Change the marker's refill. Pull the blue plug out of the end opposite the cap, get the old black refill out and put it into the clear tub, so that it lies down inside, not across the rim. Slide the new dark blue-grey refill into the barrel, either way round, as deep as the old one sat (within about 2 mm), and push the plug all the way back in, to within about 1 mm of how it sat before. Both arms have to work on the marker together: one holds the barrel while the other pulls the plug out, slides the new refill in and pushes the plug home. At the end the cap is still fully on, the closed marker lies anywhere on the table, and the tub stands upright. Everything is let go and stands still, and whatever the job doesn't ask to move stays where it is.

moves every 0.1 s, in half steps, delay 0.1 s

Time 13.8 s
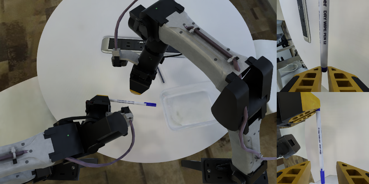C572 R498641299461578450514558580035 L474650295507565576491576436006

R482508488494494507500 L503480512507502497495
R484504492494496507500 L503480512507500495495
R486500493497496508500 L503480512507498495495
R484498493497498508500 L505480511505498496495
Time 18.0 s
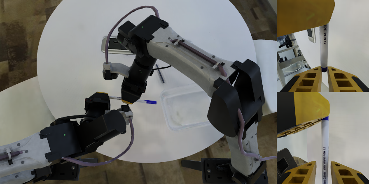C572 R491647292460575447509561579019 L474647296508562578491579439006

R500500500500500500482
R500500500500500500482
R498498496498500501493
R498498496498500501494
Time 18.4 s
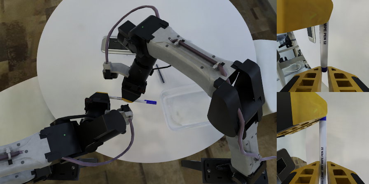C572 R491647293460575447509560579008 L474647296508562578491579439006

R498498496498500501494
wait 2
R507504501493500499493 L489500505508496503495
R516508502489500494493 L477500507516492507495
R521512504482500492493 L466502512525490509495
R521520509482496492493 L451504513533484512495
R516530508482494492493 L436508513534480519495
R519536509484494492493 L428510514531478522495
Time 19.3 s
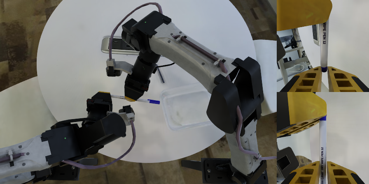C572 R493646293461572442512566574008 L476646297512554583493584446006

R524538512499494487493 L423508517517476525495
R530538509510494483493 L419508518507474527495
R532538509512494482493 L425506518505474524495
R539534510517496478493 L438504517501478519495
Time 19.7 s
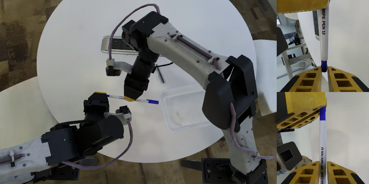C572 R492647293460569440510568572008 L472647298507552585491585449006

R548530511522498474493 L440500518499478518495
R548530513521498472493 L443500519499478518495
R548530513525500470493 L450500516495480515495
R541528516528500473493 L464500513489486511495
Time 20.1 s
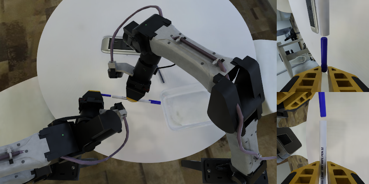C572 R495649293463575445513563577008 L466648299497556583487582444006

R528520516522500480493 L484500509491492504495
R521512515515500485493 L493506503494496500495
R517514515511500489493 L497510499494498500495
R515516515509500490493 L495512498494498502495
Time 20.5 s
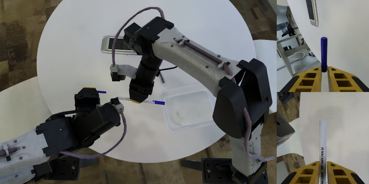C572 R498651293468580450516557581008 L463646301492557581488580442006

R512512514509500490493 L495510498
R512510514510500492493 L495510498
R510508513508500492493 L497508499
R508506510505500496493 L497506499
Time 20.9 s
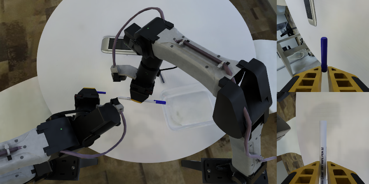C572 R499652294470582452518554582008 L463647300491559581487579441006

R505504507
R502502504
hold
hold
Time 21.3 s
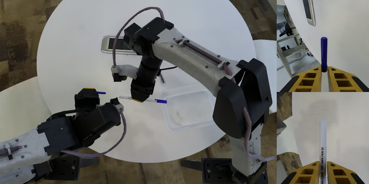C572 R500652295472584453518553583008 L463647300491559580488579440006

hold
R528492499509500501493 L489508500488500498495
R557484496517500499493 L478514500478502498495
R573476494521500498493 L480514499472504496495
R580474500525500498493 L486510497471508492495
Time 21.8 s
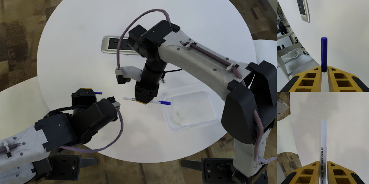C572 R504651293472586457519549585008 L459650301488565575489574434006

R586484499527498498493 L488510496466510492495
R584492498522496495493 L490512496469512493495
R586496499524496495493 L493512494468514491495
R586498499526496496493 L491514493466514492495
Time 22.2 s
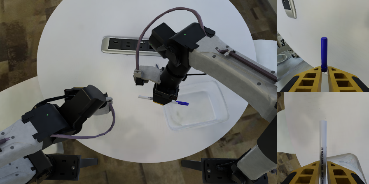C572 R517647293471591470520536591008 L453652301488577563492562422006

R585500495524496495493 L493510494468514491495
R585500497524496495493 L494512496468516491495
R587504497524496495493 L491516495466516492495
R585506495523496493493 L491518495467516494495
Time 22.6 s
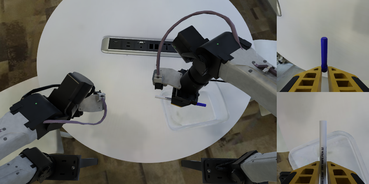C572 R530645292471594484521523595008 L449655300490587548494548412006

R585508497524494495493 L493518494466516492495
R587512497524494495493 L494518496466516490495
R583514496521494493493 L496518495468516491495
R582516494517492493493 L498520494468516491495
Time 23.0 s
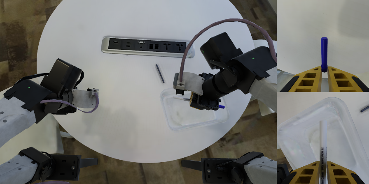C572 R544645291471596497523509597008 L444658300492595531495531405006

R584518494513492495493 L496524495468516490495
R581520493508492494493 L497522497470516491495
R548528495502490480493 L497528497465516488495
R518536497494488464493 L497534497461516488495
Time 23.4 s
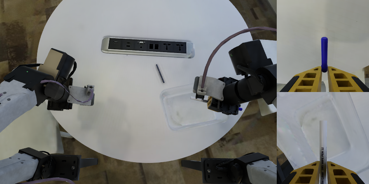C572 R557646291474596506524501597008 L441662299495599514494513401006

R505544496487492451493 L499552498470514491495
R504548500486500445493 L503564497484514492495
R508540508490506444494 L507560495494512492495
R509532516493508442494 L502558480491510495495
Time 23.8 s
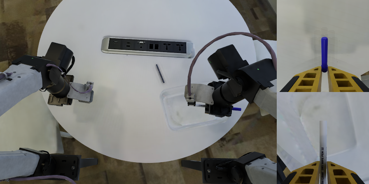C572 R557653289494600499517502599008 L439669302498600502492501400006

R508528518495508441494 L501544471490508496495
R507528517495506441494 L502528473490506497495
R507518517500506459494 L503518477492506497495
R508506518503506475494 L503516477494506496495
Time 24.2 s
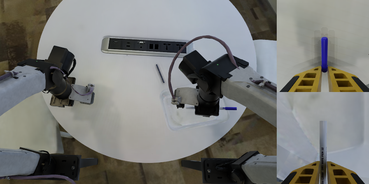C572 R556659289521597493518504598008 L439673301498600500491500400006

R507498517505504487494 L503516477494506496495
R503498514503502490494 L503516477492506497495
R501500508501500491494 L502512484495506498517
R501500508500500494494 L503508490497504497517
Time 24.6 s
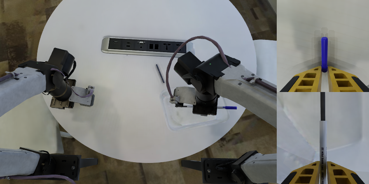C572 R557659290527596494520500598008 L439674300499600499490499401008

R500500506 L501506493497502499512
hold
hold
hold
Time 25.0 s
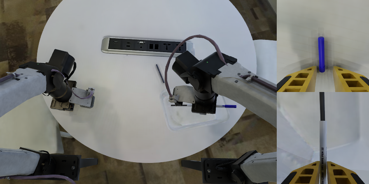C572 R557659291529596494520500598008 L440675299500600497488497401022

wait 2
L500472500
L500444500
L522424517
L548408547516500496500
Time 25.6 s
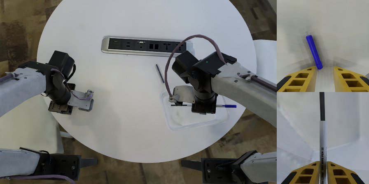C572 R557659291529596494520500598008 L439673295499600491489491401022

L560414551518500497500
L570438543514482497500
L572460539509464496500
L574476537506448498500
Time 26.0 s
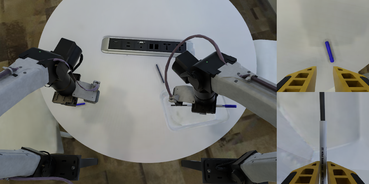C572 R557659291529596494520500598008 L447663301500600496489496401022

L571486531503440497500
L572486529503436497500
L573484530502436495500
L576484532502434495500
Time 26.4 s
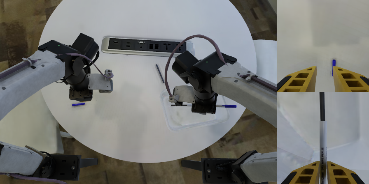C572 R557659291529596494520500598008 L457663304500600495514495401022

L575486530502434495500
L577486529503434497505
L577486529503434497505
L575486530500434496500
